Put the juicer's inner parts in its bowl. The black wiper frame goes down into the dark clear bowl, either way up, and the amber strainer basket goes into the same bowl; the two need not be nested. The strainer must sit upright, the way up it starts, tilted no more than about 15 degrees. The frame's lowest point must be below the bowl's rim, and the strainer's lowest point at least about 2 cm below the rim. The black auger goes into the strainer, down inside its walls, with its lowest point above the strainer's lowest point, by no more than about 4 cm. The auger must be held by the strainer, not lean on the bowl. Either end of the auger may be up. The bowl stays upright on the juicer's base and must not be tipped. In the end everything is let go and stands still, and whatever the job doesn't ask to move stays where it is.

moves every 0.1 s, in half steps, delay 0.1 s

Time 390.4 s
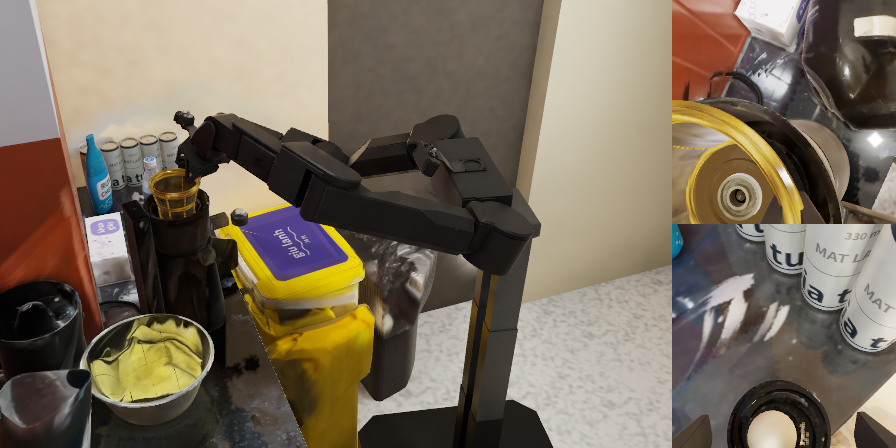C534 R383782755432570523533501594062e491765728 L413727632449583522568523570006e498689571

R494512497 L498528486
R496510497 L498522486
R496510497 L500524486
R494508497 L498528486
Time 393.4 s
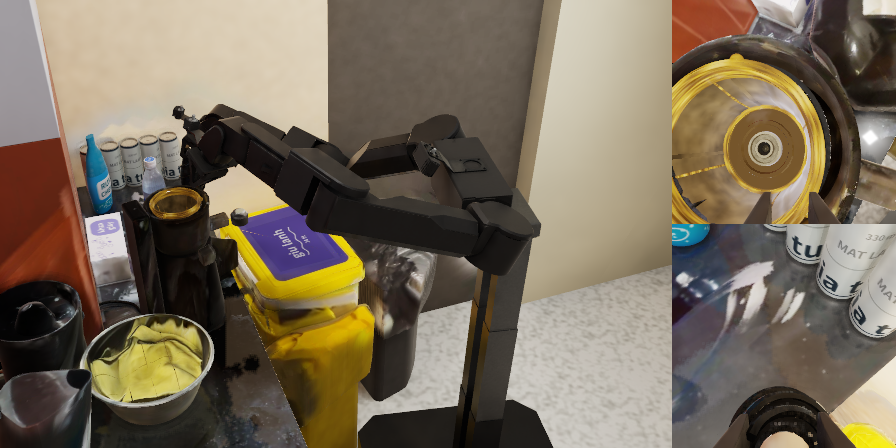C534 R388771745436574520527498596029e491767727 L421720621448582523564519575018e503686556

R532402432498486512490 L551424441516494504508
R534408432501486510490 L551426443516494504505
R535412428499486510490 L553424445515492506507
R536414424499486510490 L553420443515492506505
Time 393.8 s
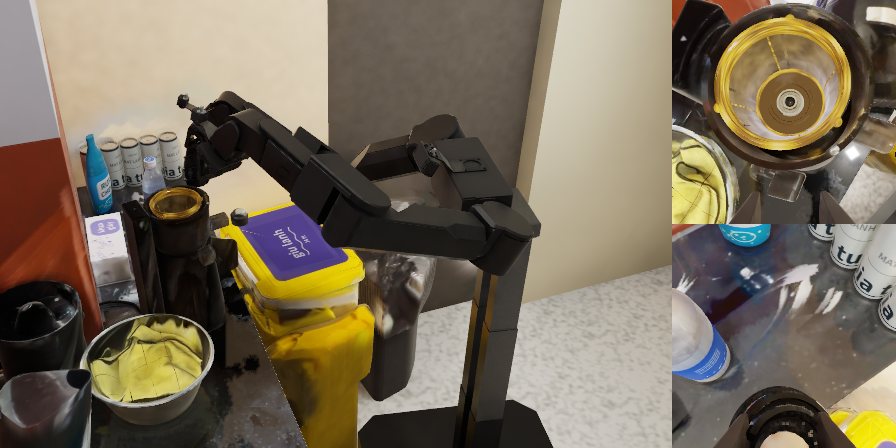C534 R395756731433573513518498598029e491767726 L429707607444578528556511582026e513684541

R534418420499486510490 L555422442516494504507
R532418420501484508490e523408601 L551422441515492506505
R537424455519490505490 L546430448513494506506
R533416471511494508490 L541438458514496504500
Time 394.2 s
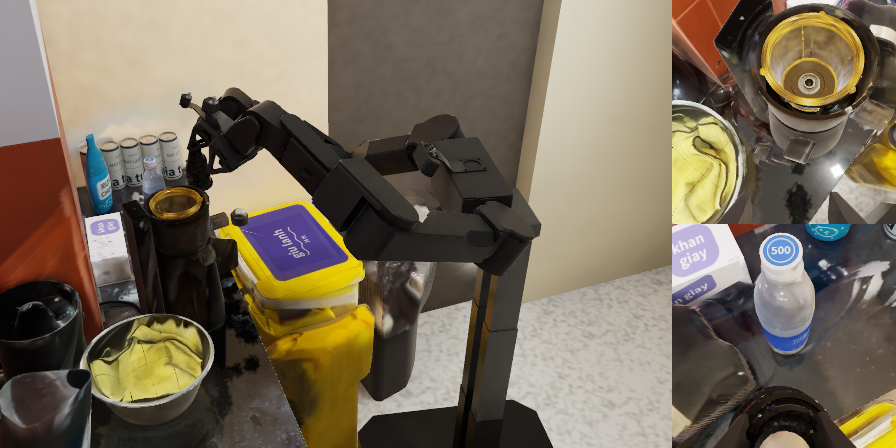C534 R401746713432574504507500600029e491760732 L438694592440574531550504587034e523682530

R521436467503494509490e505432535 L530458478510498503500
R514460474507494505490 L522470489504498503500
R508476499 L516482502
R505480509 L511484508
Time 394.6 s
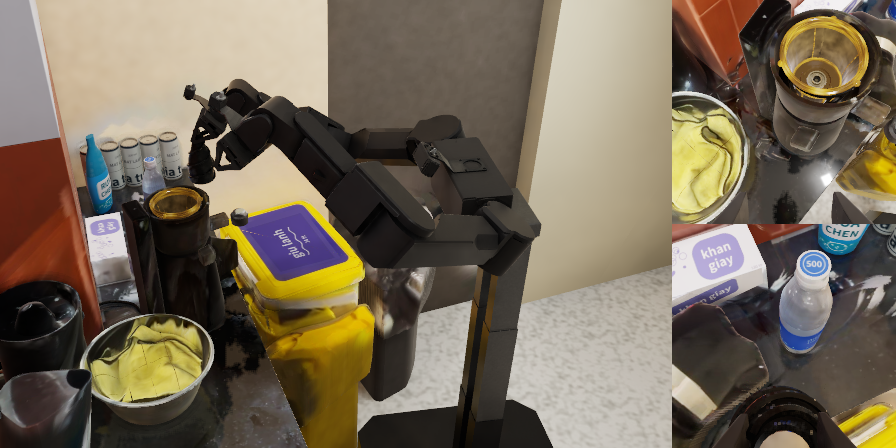C534 R403740707431572503503499600029e492750737 L441689588439572532547500588035e528682526

R504480511 L509490507
R504480511 L507490507
R504480511 L507490507
R504480511 L507492507
R503484509 L507492507
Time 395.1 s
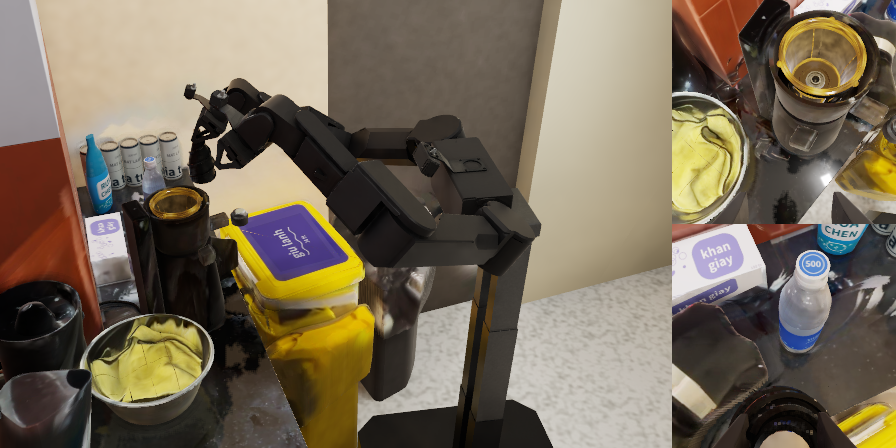C534 R404738707430572504504499600029e492750737 L441688588439572533547500588035e528681526

R501492504 L505494507
L502496502
hold
hold
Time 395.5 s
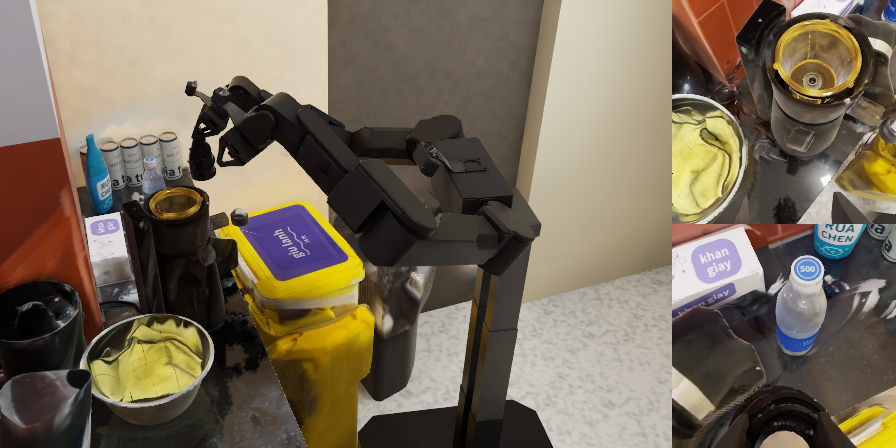C534 R404738708430571503504499600029e492748738 L442688588439572533548500588035e528681526

R503490492500498500490
R506486485500496500490
R513468466502492502490
R520458446500490500490e500432512
R527442429504488501490e497410508
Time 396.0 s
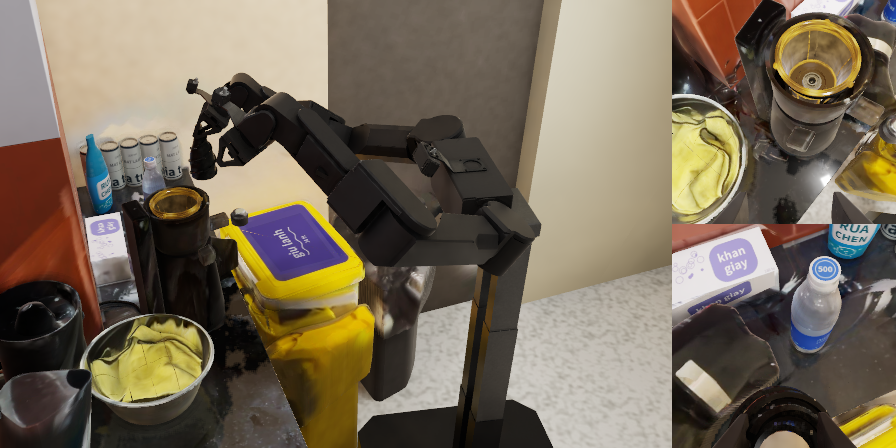C534 R406733701431572498499503600029e492741739 L442688588439572533548500588035e528681526

R530432424508486503490
R531436416506484503490
R530444410504484501490
R528442407504484501490
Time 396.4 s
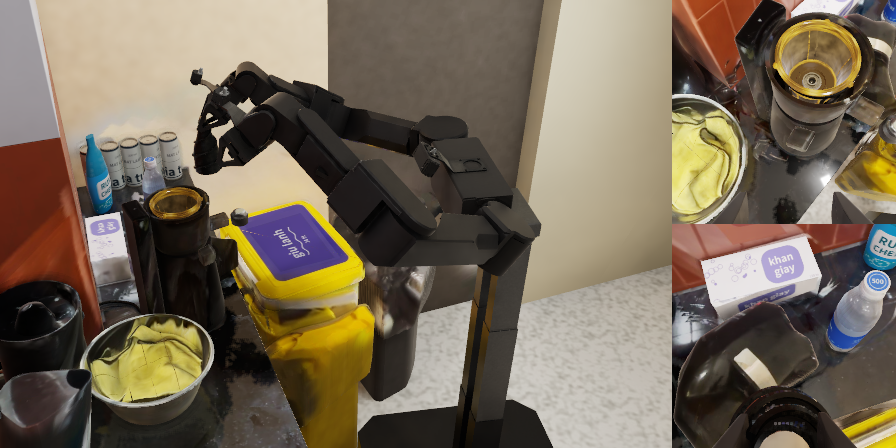C534 R413720687430571493491501600029e491725738 L442688588439572533548500588035e528681526

R527440401502484502490
R528440395504484503490
R528442397504484501490e488418450
R528440399504484501490
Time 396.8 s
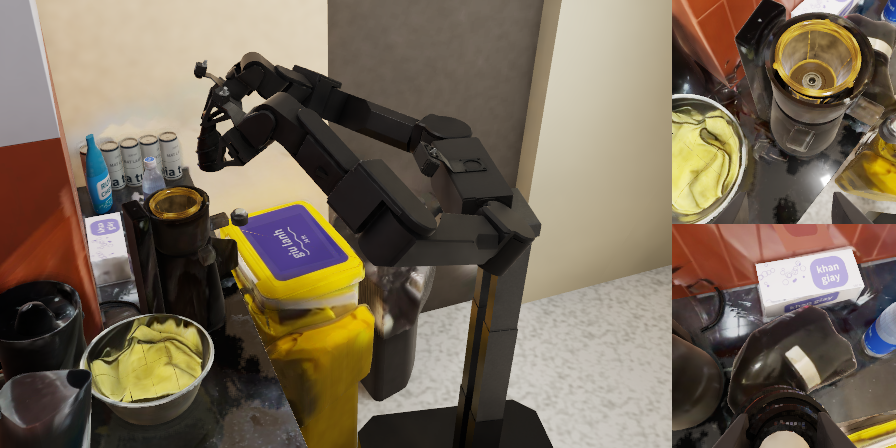C534 R419708669432571486480501598029e489710731 L442688588439572533548500588035e528681526

R527438405504486503490
R525442405500486500490
R522442408500488498490
R522438412500490498490e502430436
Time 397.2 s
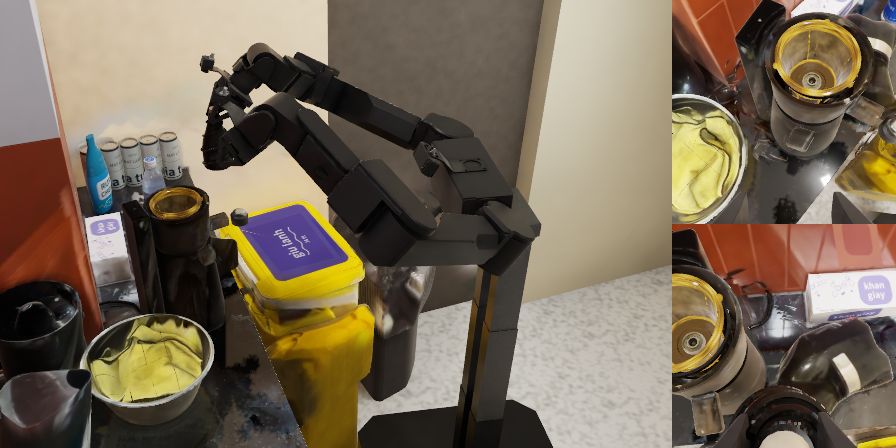C534 R426696650433571478469500595029e488697721 L442688588439572533548500588035e528681526

R522438412500490500490
R518444422500492500490
R515456429498492498490
R507466455498496500490e516454464
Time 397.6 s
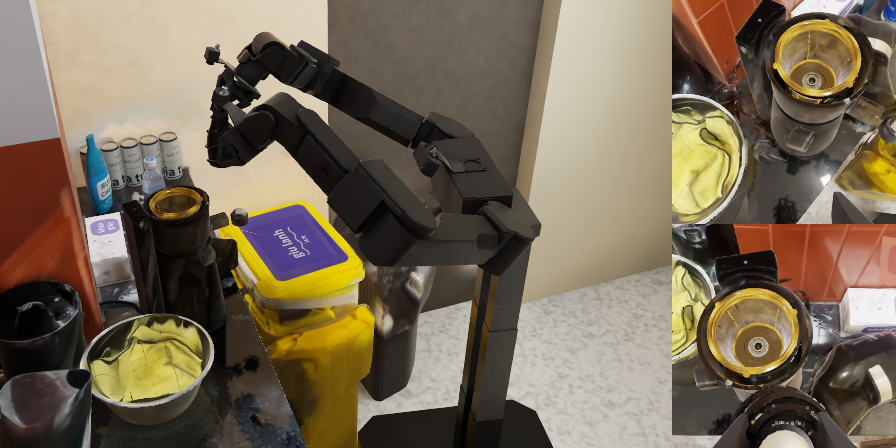C534 R431685634434571473461499592029e489686711 L442688588439572533548500588035e528681526

R500478472498498498490e520458477
R492486497
R488496498
R491506495
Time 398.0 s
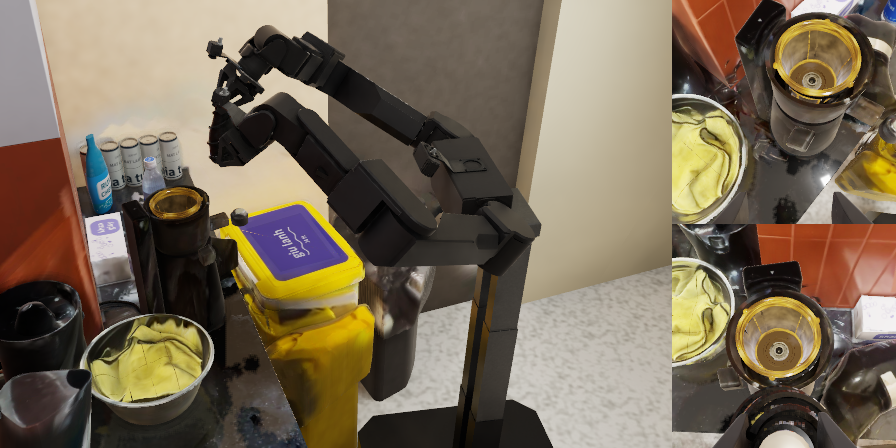C534 R433682631435570472460500592029e491681708 L442688588439572533548500588035e528681526

R493504495
R493504495
R493504495
R495504495
R494504497
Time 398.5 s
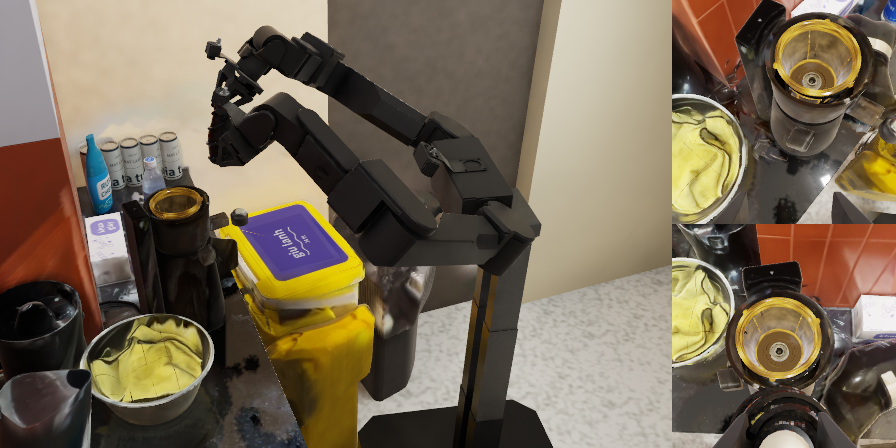C534 R432682631435571472460500592029e491681707 L442688588439572533548500588035e528681526

R496504499
R498504500
R498504500
hold
R490502497
R483502491
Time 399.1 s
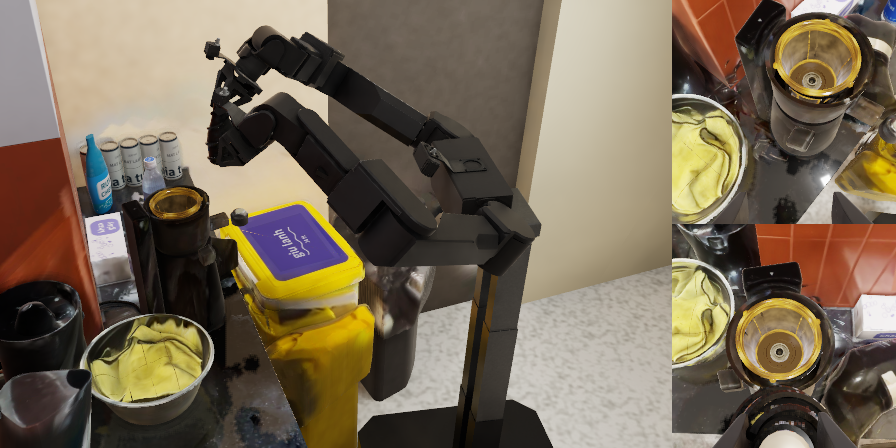C534 R432682630435571472460500592029e491681705 L442688588439572533548500588035e528681526

R461502480
R442508471e500482458
R430516469e500482447
R428512483504508501490
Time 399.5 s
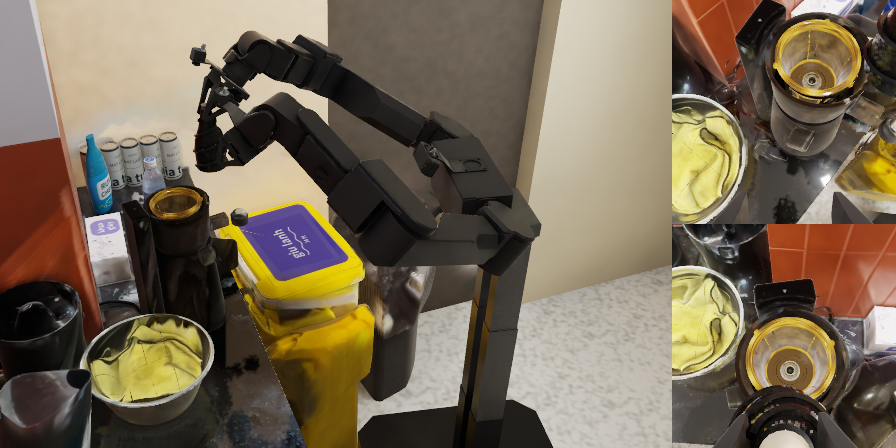C534 R422686624438573472458500591029e489680699 L442688588439572533548500588035e528681526

R447492488497506504490
R450514486
R444532483
R455532487e493506469
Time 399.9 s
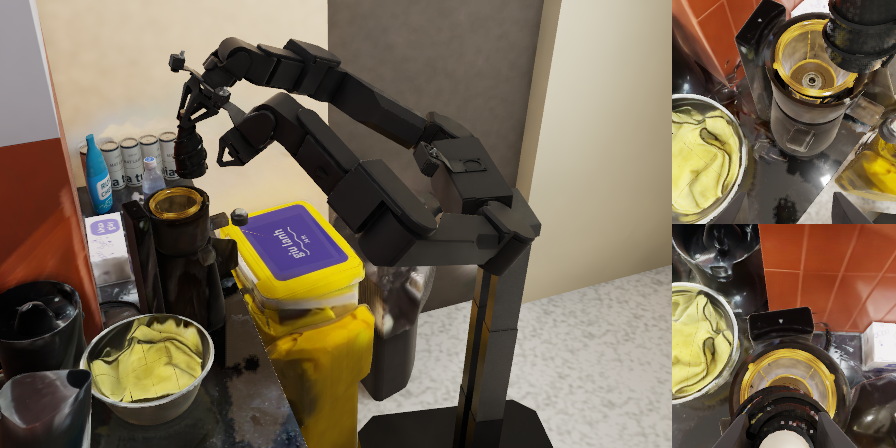C534 R412686620436571471459500591029e488680692 L442688588439572533548500588035e528681526

R467540491e493508479
R472544496
R477554494
R484570496
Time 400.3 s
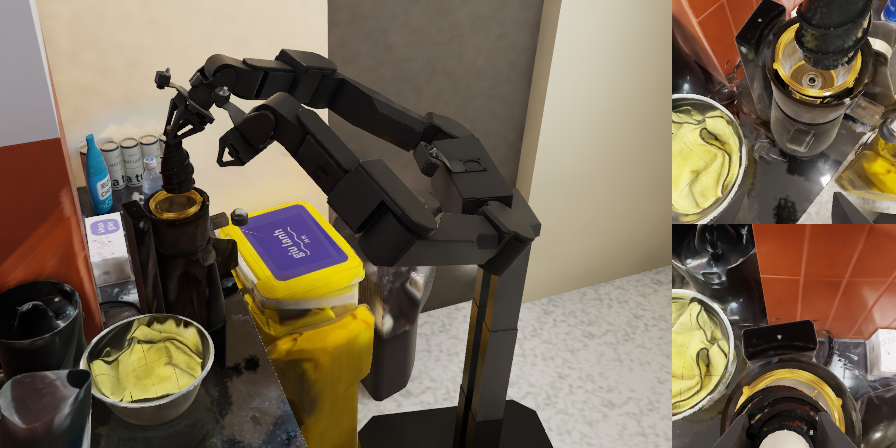C534 R406695618435571471461501592029e485684688 L442688588439572533548500588035e528681526

R494574497
R507568495506496503490
R503540507
R500534510
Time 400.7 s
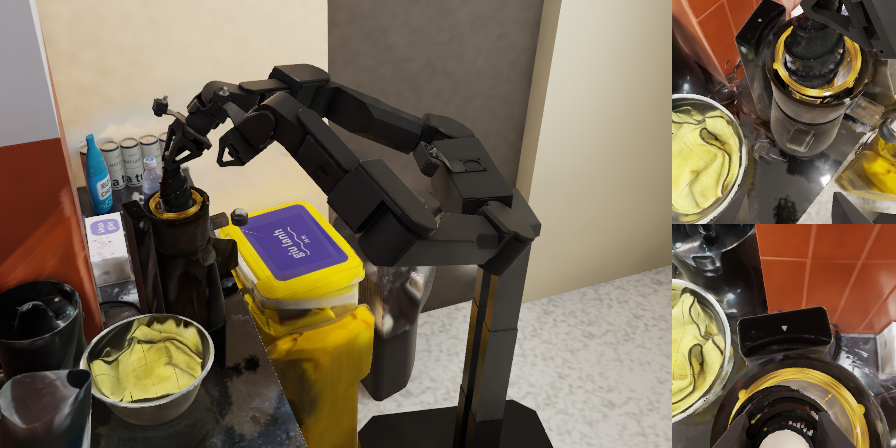C534 R406709616436572472460500592029e482690689 L442688588439572533548500588035e528681526

R501534508
R503536507
R501528506
R501524506
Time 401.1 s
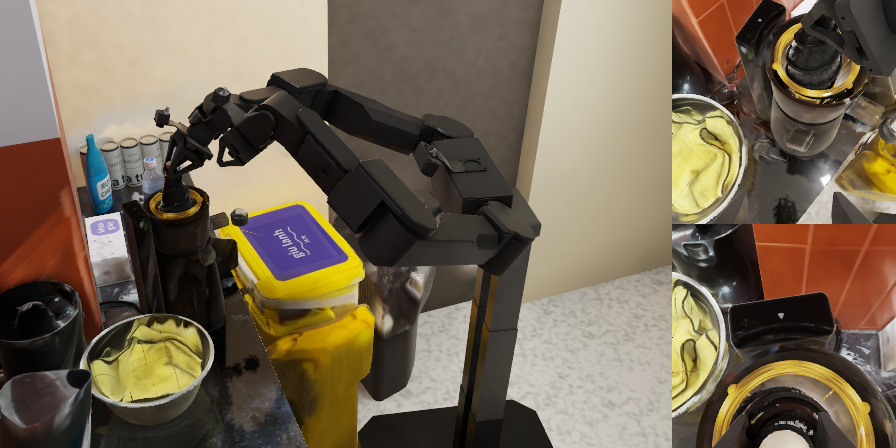C534 R406714616436572472460500592029e480693691 L442688588439572533548500588035e528681526

R501518506
R503518507
R501520506
R501518506e492522513
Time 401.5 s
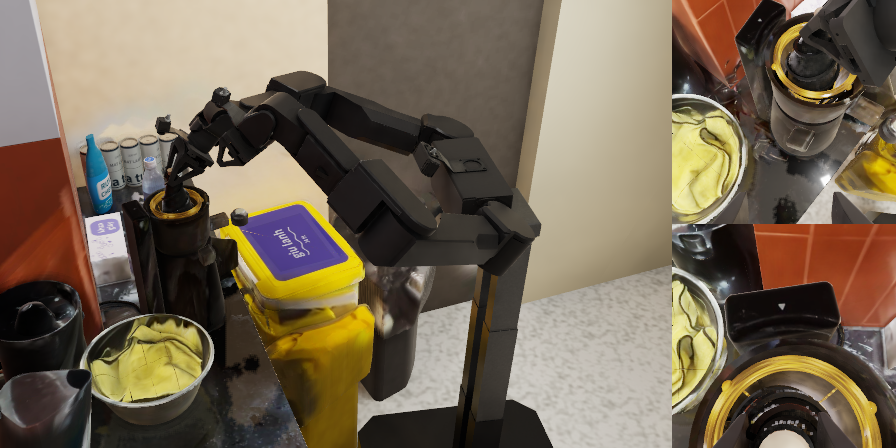C534 R406718616436572472460500592029e479695691 L442688588439572533548500588035e528681526

R501510508e494518511
R503510505
R506504503
R506498503
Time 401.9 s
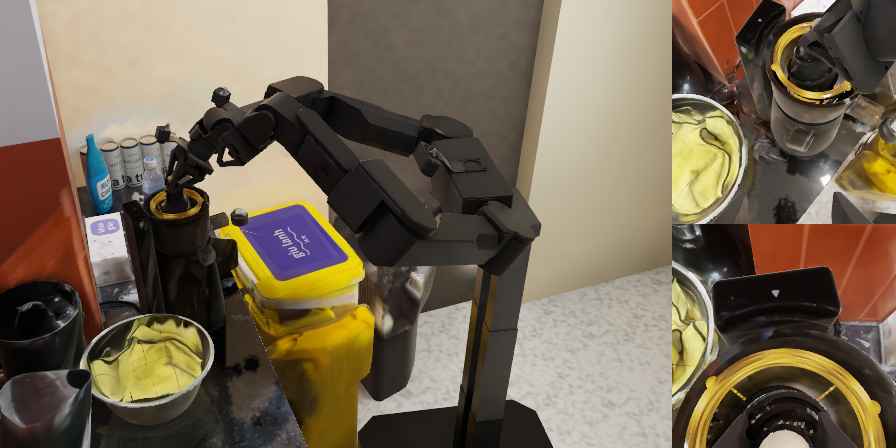C534 R405722616436572474461498592029e478697691 L442688588439572533548500588035e528681526

R504494503
R503492505
R501492504
R501492504
R501492504
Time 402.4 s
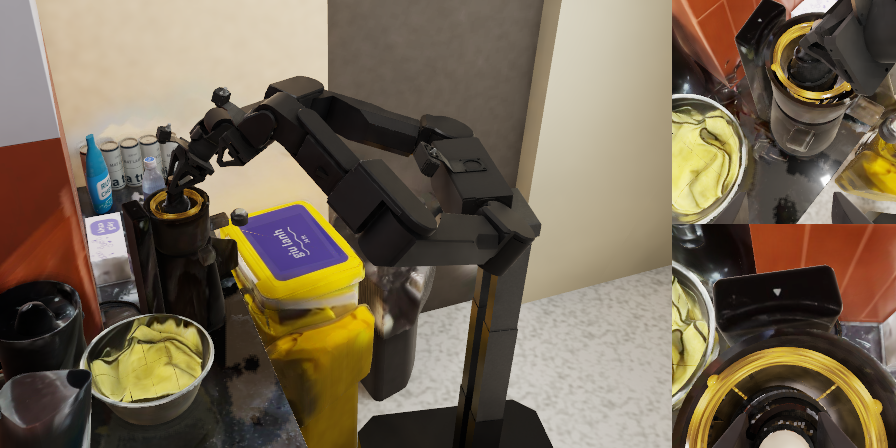C534 R406721616436572473460499592029e478698692 L442688588439572533548500588035e528681526

R501494504
R502496502
hold
hold
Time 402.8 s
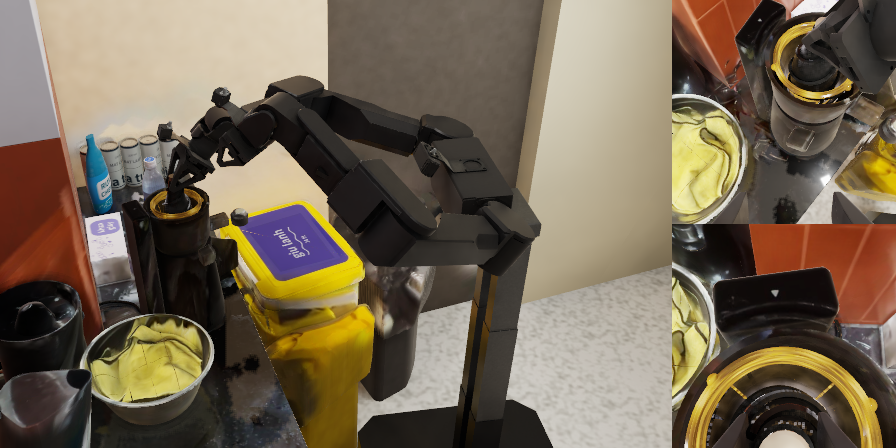C534 R406721617435571473460499592029e478698693 L442688588439572533548500588035e528681526

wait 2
R500500500500500500522
R500500500500500500522
R500500500500500500520
hold
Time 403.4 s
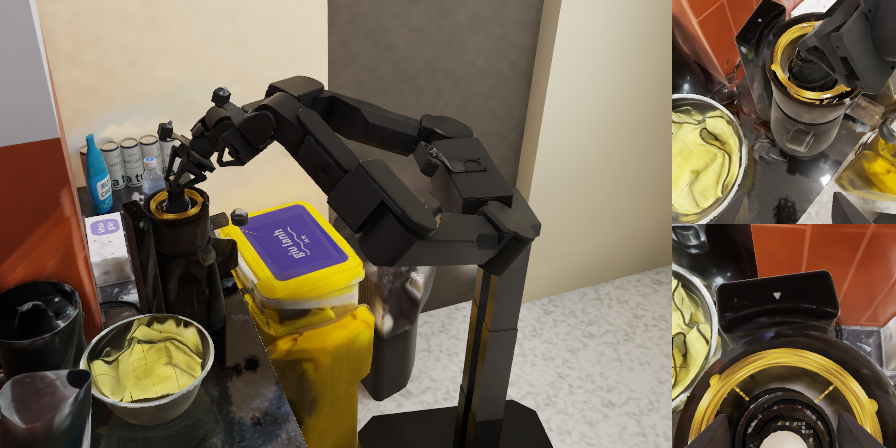C534 R406720617435571472460499592049e478698693 L442688588439572533548500588035e528681526

hold
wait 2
R508496503
R513486506
R532464513
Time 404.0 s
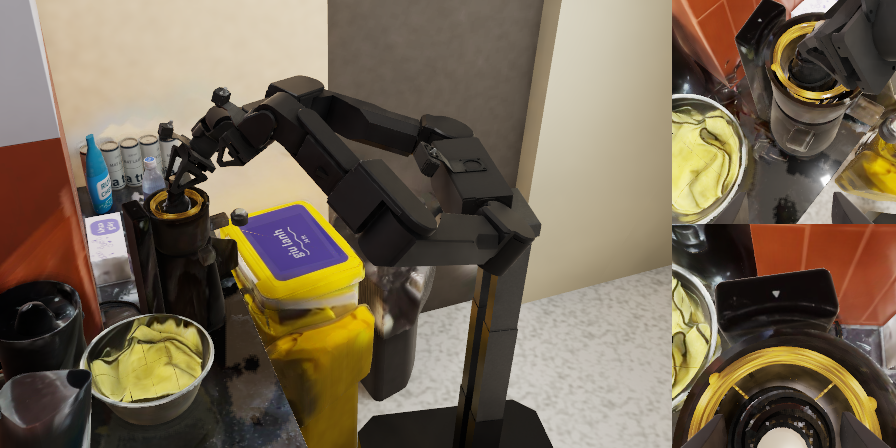C534 R407721617436572473460499592049e479697694 L442688588439572533548500588035e528681526

R546444519
R563414522
R575408524
R574416517
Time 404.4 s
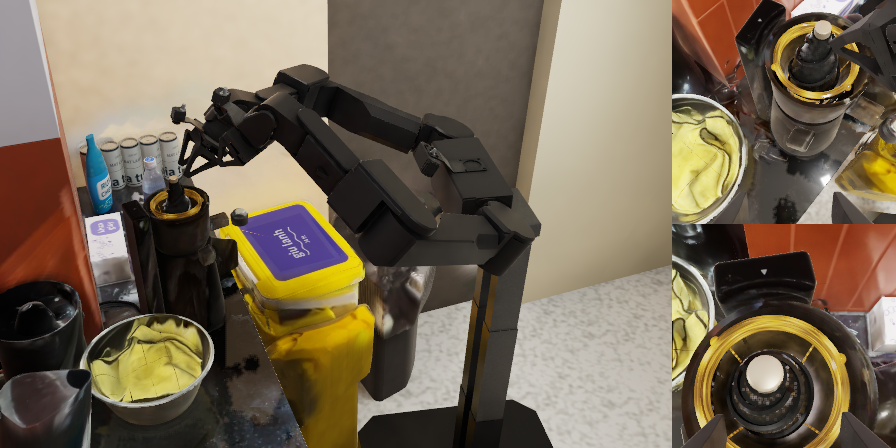C534 R417709623435572475462498592049e483691700 L442688588439572533548500588035e528681526

R565426514
R545450507
R532466505
R516482500
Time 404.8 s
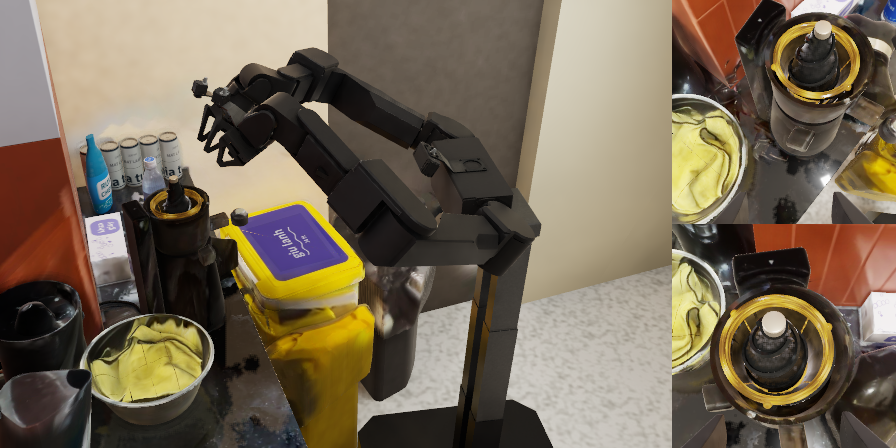C534 R425700626435571474461498592049e487685704 L442688588439572533548500588035e528681526

R508488499e510484502
R507490497e510486500
R504488503
R502496502
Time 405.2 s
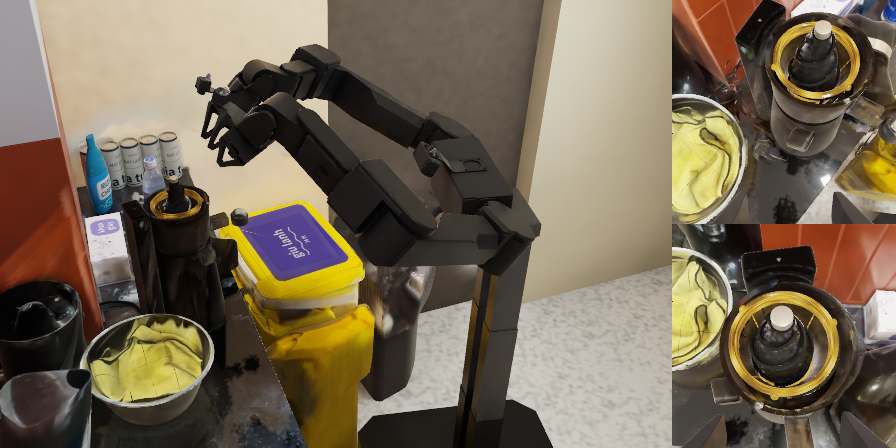C534 R427698626435571472460499592049e489683705 L442688588439572533548500588035e528681526

hold
hold
hold
hold
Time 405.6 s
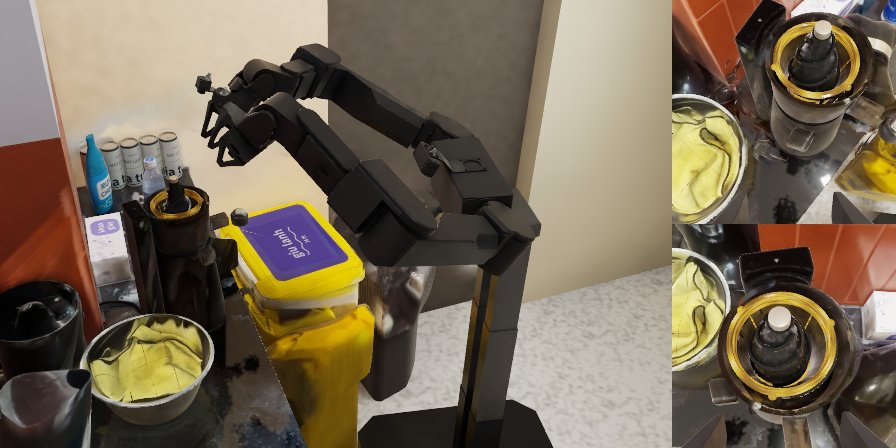C534 R427698626435571473460499592049e489683705 L442688588439572533548500588035e528681526

hold
hold
hold
hold
